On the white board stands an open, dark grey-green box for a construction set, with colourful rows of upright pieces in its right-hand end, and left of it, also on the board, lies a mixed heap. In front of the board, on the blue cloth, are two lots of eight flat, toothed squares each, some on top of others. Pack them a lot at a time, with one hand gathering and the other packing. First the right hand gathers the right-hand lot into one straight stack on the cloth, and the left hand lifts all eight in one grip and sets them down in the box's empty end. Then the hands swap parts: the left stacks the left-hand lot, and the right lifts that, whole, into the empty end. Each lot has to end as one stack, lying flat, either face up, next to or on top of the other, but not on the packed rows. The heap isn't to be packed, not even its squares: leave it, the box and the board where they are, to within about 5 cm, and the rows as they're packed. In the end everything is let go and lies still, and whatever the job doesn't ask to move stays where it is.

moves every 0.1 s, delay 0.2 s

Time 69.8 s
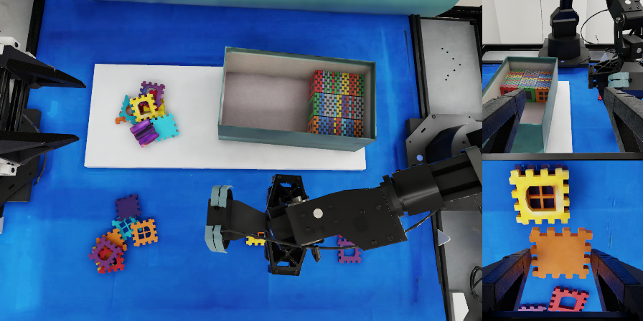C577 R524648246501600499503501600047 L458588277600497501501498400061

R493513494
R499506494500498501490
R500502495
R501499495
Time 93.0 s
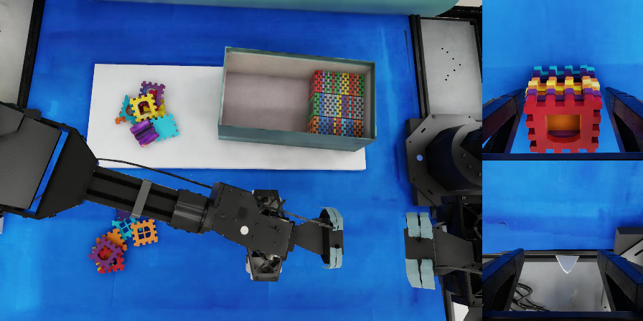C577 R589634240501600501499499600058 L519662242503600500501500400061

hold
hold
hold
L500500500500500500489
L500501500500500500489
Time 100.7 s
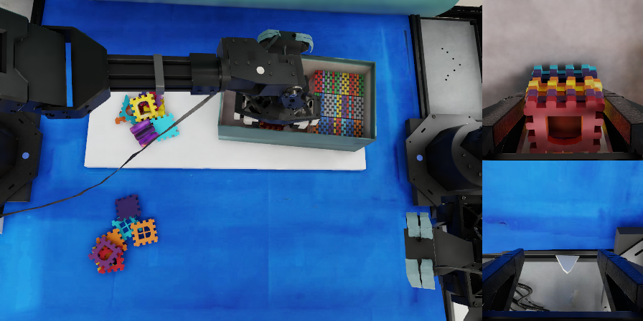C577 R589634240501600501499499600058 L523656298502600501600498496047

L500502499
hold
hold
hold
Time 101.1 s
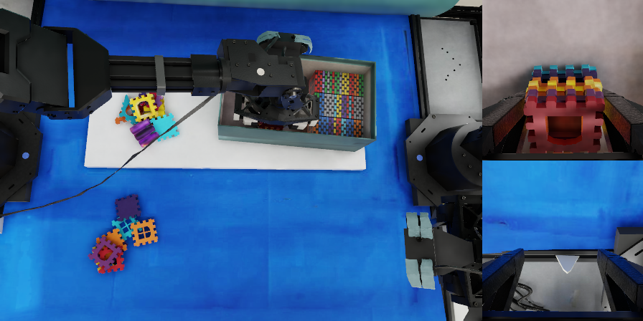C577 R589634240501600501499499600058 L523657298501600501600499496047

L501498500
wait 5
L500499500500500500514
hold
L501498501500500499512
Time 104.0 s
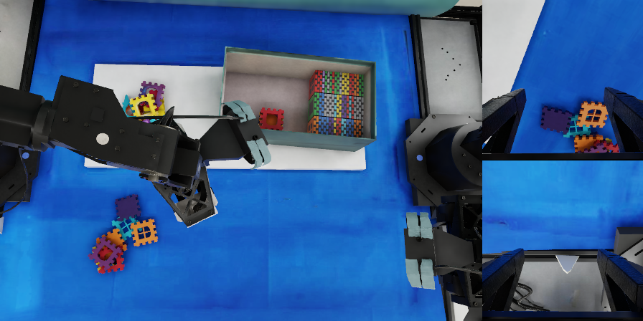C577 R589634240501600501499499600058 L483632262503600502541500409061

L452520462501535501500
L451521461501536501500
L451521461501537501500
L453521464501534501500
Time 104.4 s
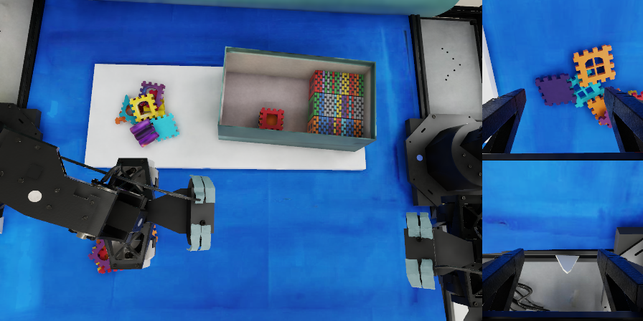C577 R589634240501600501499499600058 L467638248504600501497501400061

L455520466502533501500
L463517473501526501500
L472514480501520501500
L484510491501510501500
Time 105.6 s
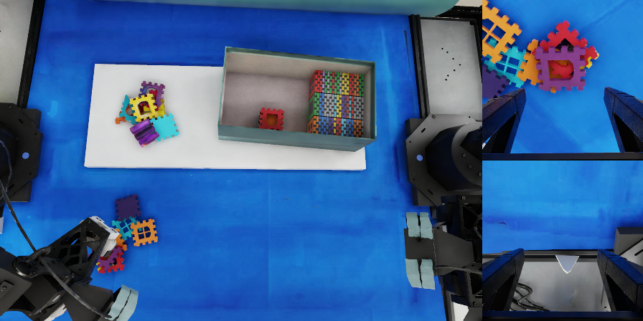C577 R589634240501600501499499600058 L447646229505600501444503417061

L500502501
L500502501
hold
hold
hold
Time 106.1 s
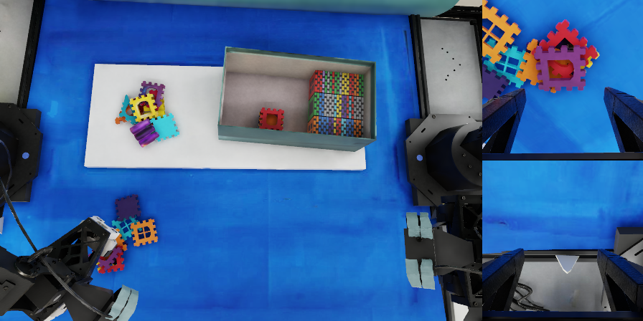C577 R589634240501600501499499600058 L447646229504600501444503417061

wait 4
L498510504499499502500
L496519508499498503500
L496524507499498503500
L497525504
L499519501
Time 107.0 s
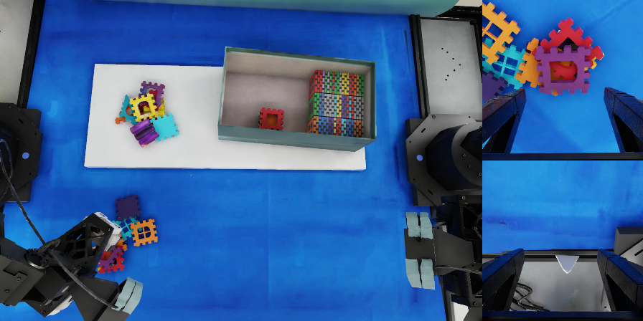C577 R589634240501600501499499600058 L446651231502600501445502416061

L499515501
L500508500
L500503500
hold
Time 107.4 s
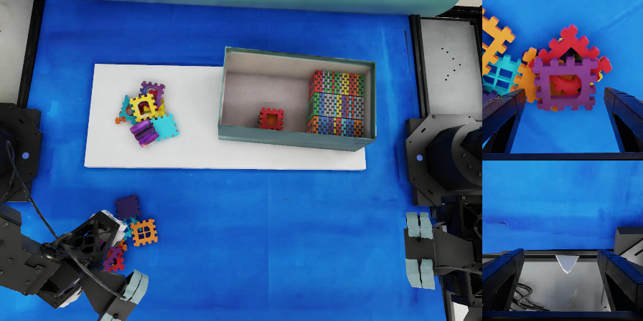C577 R589634240501600501499499600058 L446657232501600500446501416061

hold
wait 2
L499500500500500500479
L499501500500500500479
L500500500500500500487
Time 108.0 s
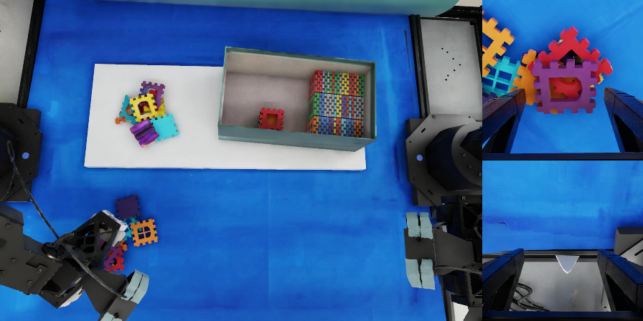C577 R589634240501600501499499600058 L446657232501600500446501416053

L500500500500500500493
L500500500500500500494
L500500500500500500494
L500498499500500500504
L500496500
L500492500
L500487500
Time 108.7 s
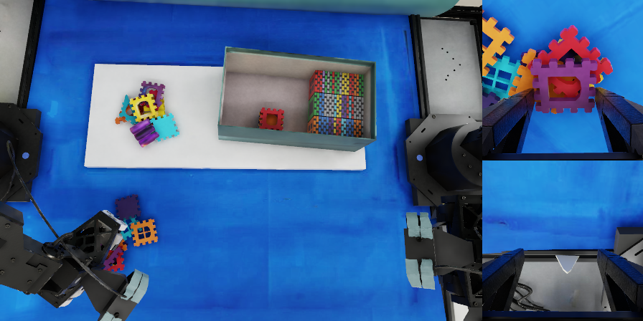C577 R589634240501600501499499600058 L446657232501600500446501416047

L502478498
L504472497
L505477495499500498490
L505486495
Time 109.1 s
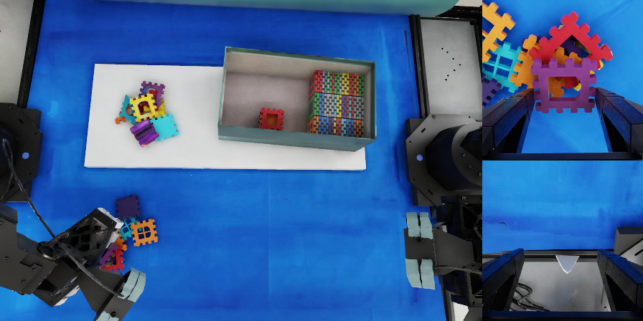C577 R589634240501600501499499600058 L444654233499600502446501416047

L506491495498500497504
L506492495498500497500
L506492495498500497500
L504495496
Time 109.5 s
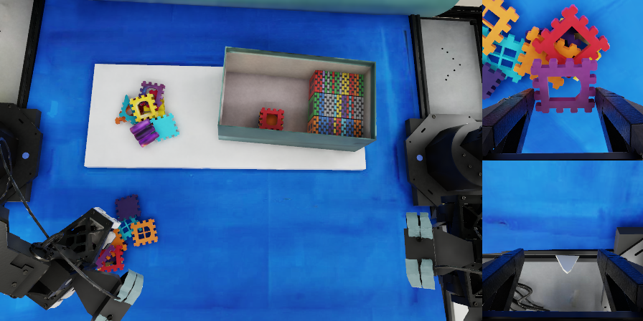C577 R589634240501600501499499600058 L444651233499600502446501416046

L502496497
L501498499
hold
hold
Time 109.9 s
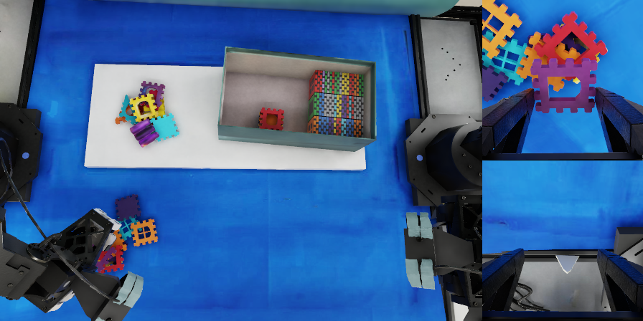C577 R589634240501600501499499600058 L445650232501600500446501416047

hold
L510502503500496500500
L521503506500492500500
L539507513500484500500
L552511519500479501500
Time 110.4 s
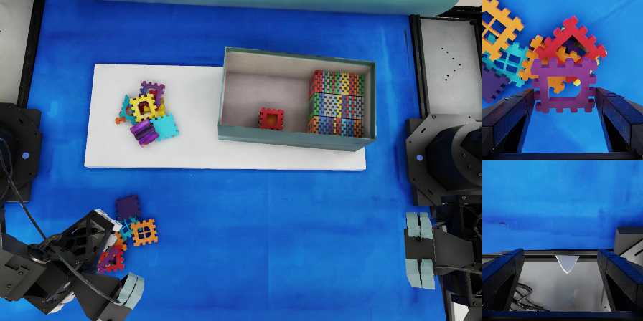C577 R589634240501600501499499600058 L448649232502600500448501414047

L561512523500475501500
L564513524500473501500
L564512523500474501500
L563513523500475501500
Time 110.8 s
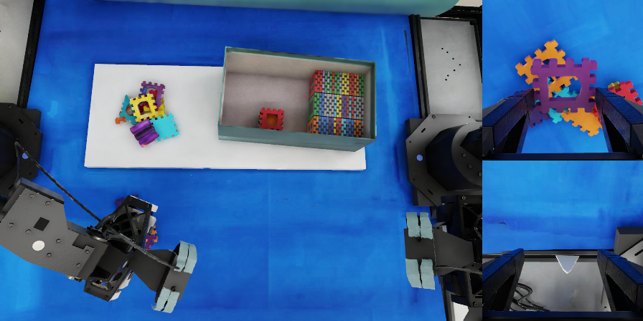C577 R589634240501600501499499600058 L468652239503600500474500403047

L546519517500482501500
L530526512500488501500
L513524506500494501500
L505519503
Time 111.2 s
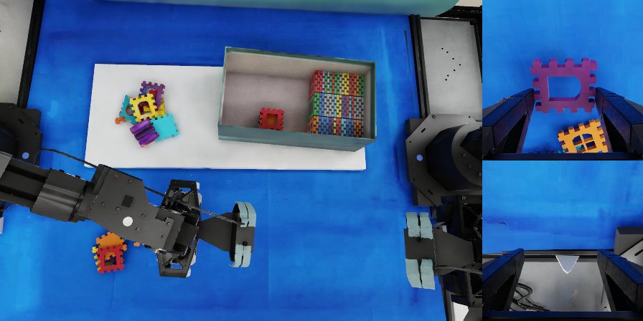C577 R589634240501600501499499600058 L486657245502600500498500400047

L502511503
L502506504
L501504504
L500504504
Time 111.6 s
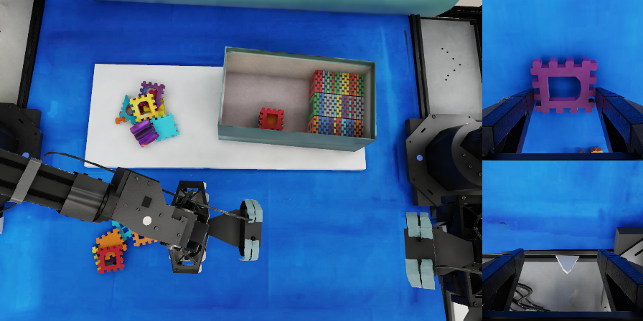C577 R589634240501600501499499600058 L487661245502600500499500400047

L501502503
L500503503
L501502503
L500501502
hold
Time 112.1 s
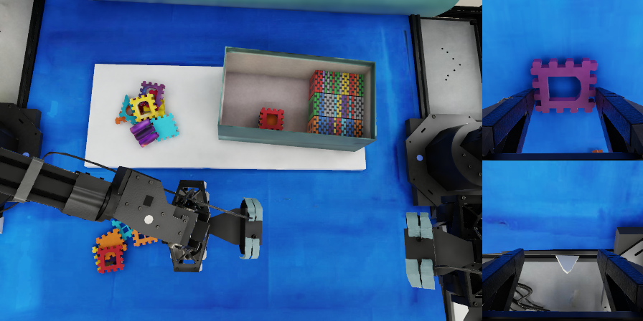C577 R589634240501600501499499600058 L487662246502600500500500400047

hold
hold
L500500500500500500514
L499500500500500500513
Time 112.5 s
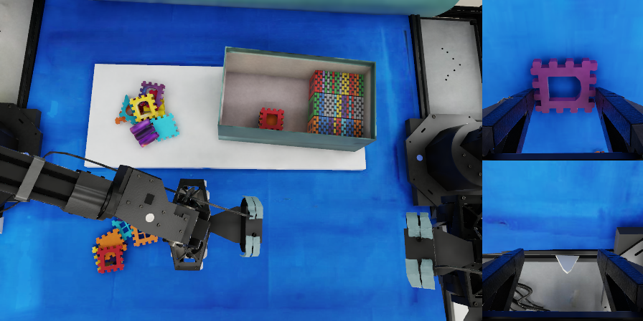C577 R589634240501600501499499600058 L487662246502600500500500400047

L500488500500500500508
L500475500
L492460495
L484450491500498498500
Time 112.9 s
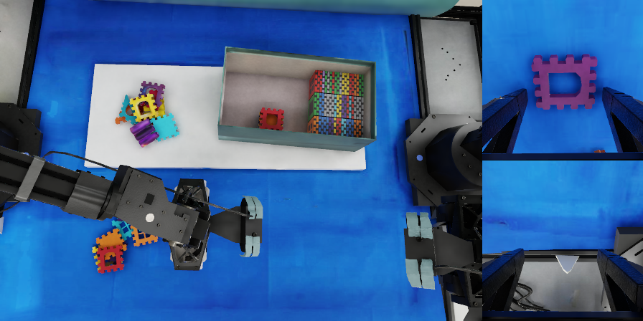C577 R589634240501600501499499600058 L486661246500600501500501400058

L464460481500495498500
L444476473500494500500
L432487469501494501500
L430490470501494501500
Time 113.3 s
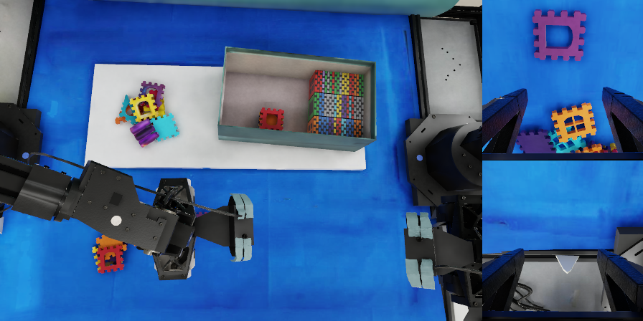C577 R589634240501600501499499600058 L480648243501600500507500400058

L435494473501494500500
L439497476501495500500
L458509486
L476520495
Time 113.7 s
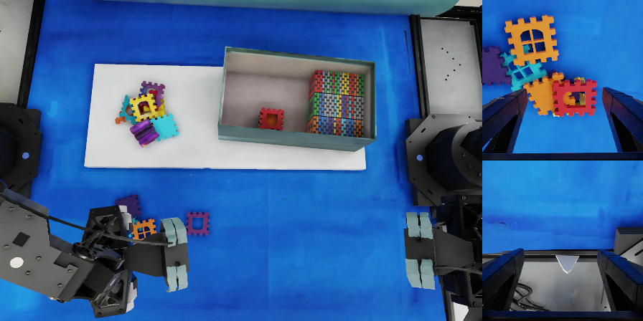C577 R589634240501600501499499600058 L458645231501600500517500402058

L490517501
L494511502
L493507503
L494506503
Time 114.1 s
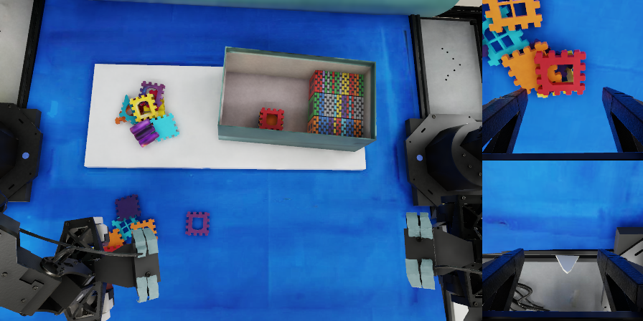C577 R589634240501600501499499600058 L451649228502600500519499402058

L494506503
L494505503
L495504502
L497503501
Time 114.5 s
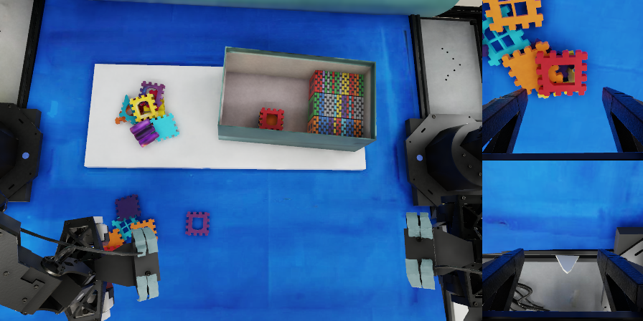C577 R589634240501600501499499600058 L450649228501600500519500402058

L498501500
hold
hold
hold
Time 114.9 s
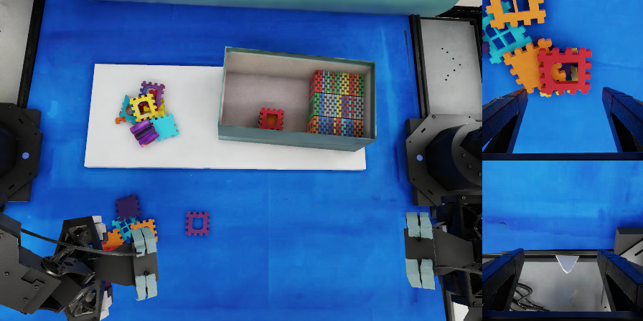C577 R589634240501600501499499600058 L449650229500600501518501402058

L498514501
L498528501
L498526500
L499518499
L500508499
L501503500
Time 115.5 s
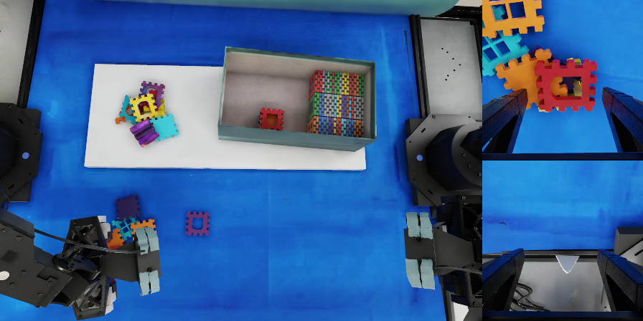C577 R589634240501600501499499600058 L449657229500600501518501402058

L500501500
hold
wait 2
L500501500500500500482
L500500500500500500482
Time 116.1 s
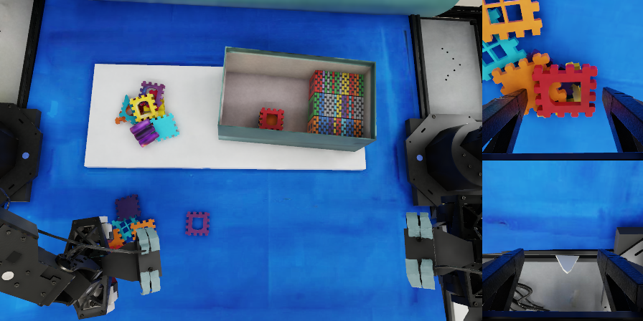C577 R589634240501600501499499600058 L449659229500600501518501402058

L500500499499499500488
L500500499499499500494
L500500499499499500494
L500500500500499500494
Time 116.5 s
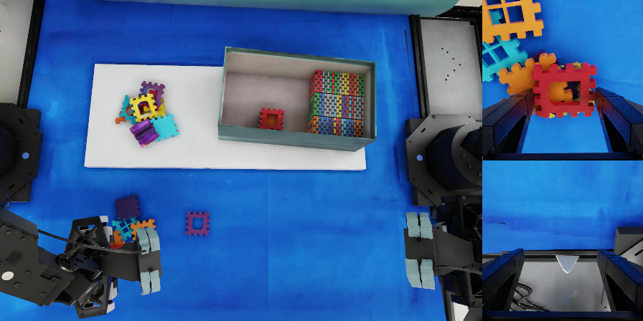C577 R589634240501600501499499600058 L449659229500600501518501402046

L500498499499499500504
L500496499
L500492499
L500487499
L502479499
L503471498
L505476496
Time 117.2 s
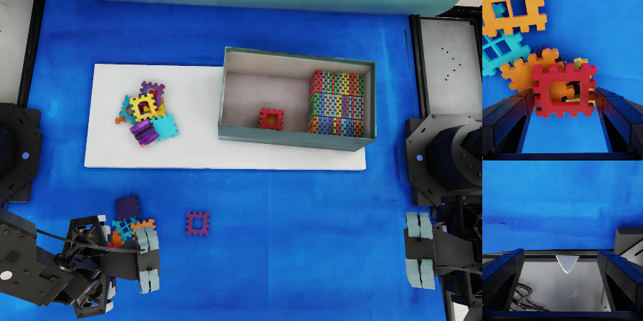C577 R589634240501600501499499600058 L448658229499600502518502402046

L506484495498500497500
L506490495498500498500
L506491495498500498500
L507491495498500497500
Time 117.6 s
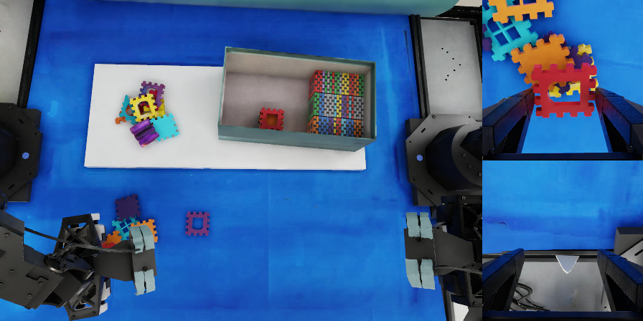C577 R589634240501600501499499600058 L447653230498600503518503402046

L506491495498500497500
L505492496
L503496498
L502498498
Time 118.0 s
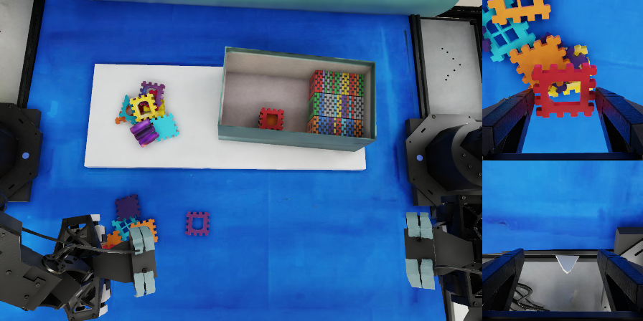C577 R589634240501600501499499600058 L448652229500600501518502402046

hold
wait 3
L509501505499502500500
L519501508499503500500
L537503516498504499500
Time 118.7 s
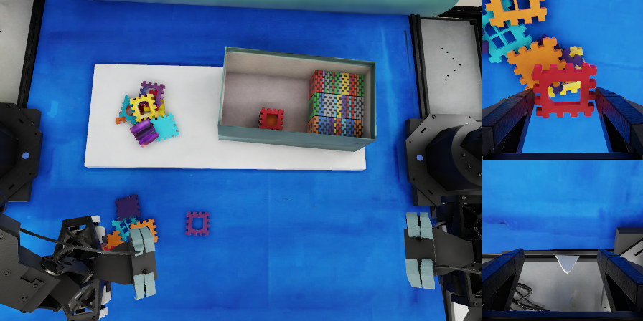C577 R589634240501600501499499600058 L449651229501600501517501401046

L550507523498504499500
L559509528498505500500
L564510529498505500500
L562510529499505500500
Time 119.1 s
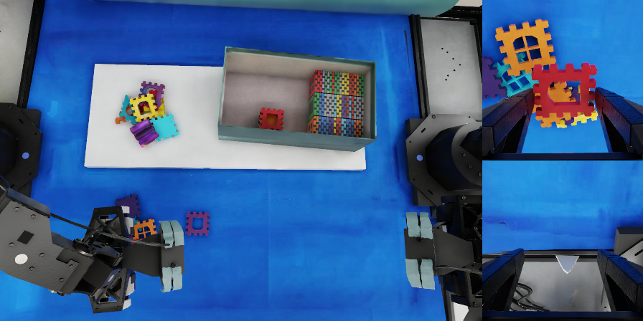C577 R589634240501600501499499600058 L462651234503600498510498401046

L561509528499506500500
L543517521499504501500
L528524514
L512524506
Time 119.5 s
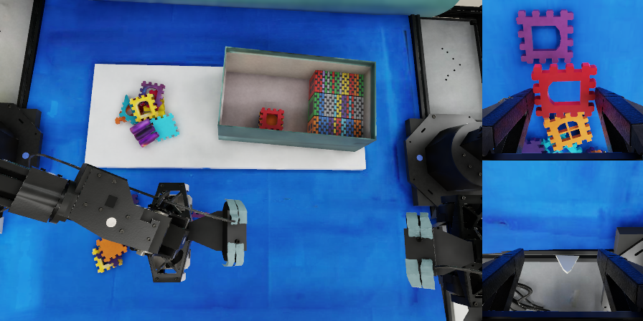C577 R589634240501600501499499600058 L485653244504600497501497400046

L506519503
L503512502
L502507503
L502504503
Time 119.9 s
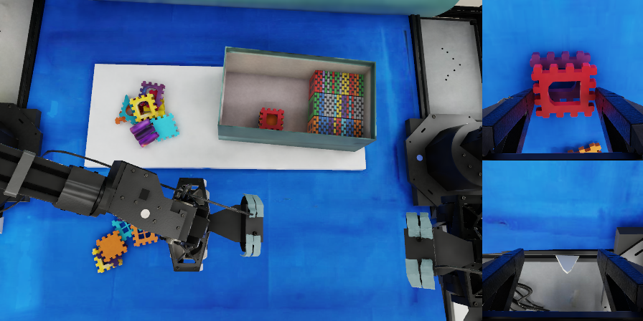C577 R589634240501600501499499600058 L488659245504600497501497400046

L501504503
L501504503
L501504504
L501502503
L500502502
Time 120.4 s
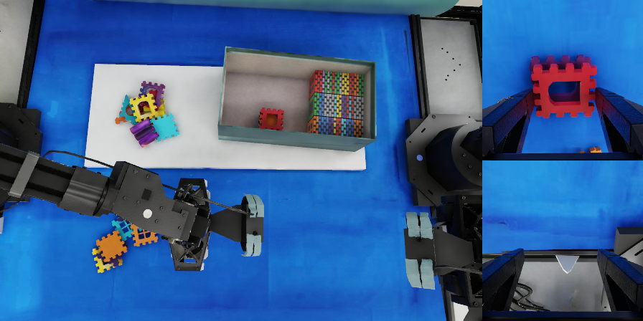C577 R589634240501600501499499600058 L488660246504600497501497400046

hold
hold
hold
L500500500500501500514
L500499500500501500513
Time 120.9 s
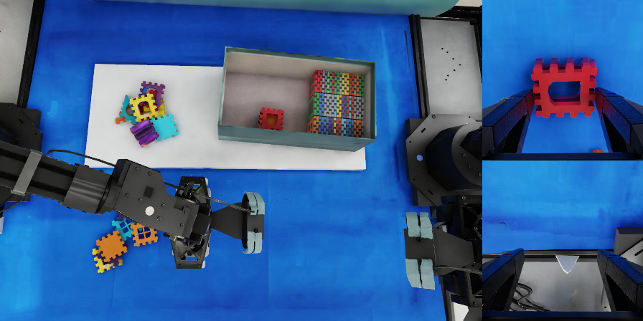C577 R589634240501600501499499600058 L488660246503600497501497400046

L500488500500500500508
L500475500
L490461497501496500500
L482450495500492498500
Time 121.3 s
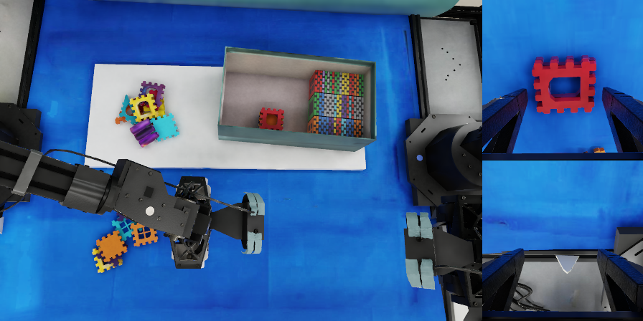C577 R589634240501600501499499600058 L488660246502600497501497400058

L462462487501486498500
L442480482501481500500
L431492480502479502500
L430495481502479501500
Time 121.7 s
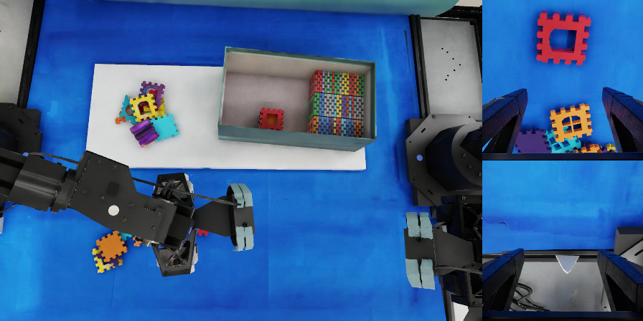C577 R589634240501600501499499600058 L477647243503600498520497402058

L433498484502480501500
L436501486502481501500
L456513492502488501500
L474523497502495501500
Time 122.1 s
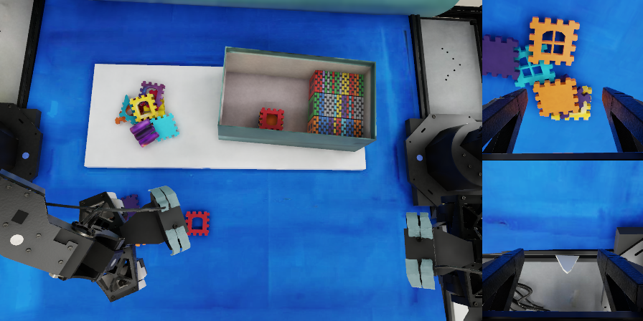C577 R589634240501600501499499600058 L455646236502600499546498411058

L488519502
L492512503
L493508504
L493506504
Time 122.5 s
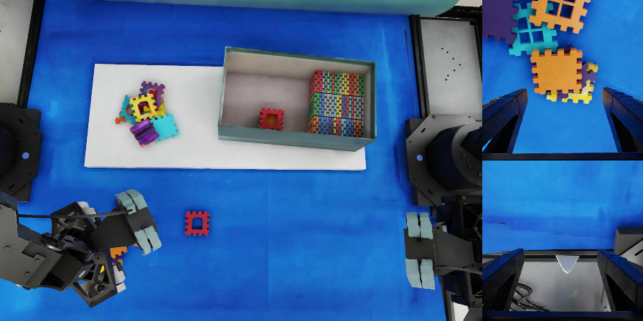C577 R589634240501600501499499600058 L451649234503600499550497414058

L493506503
L493506503
L495505502
L496503501
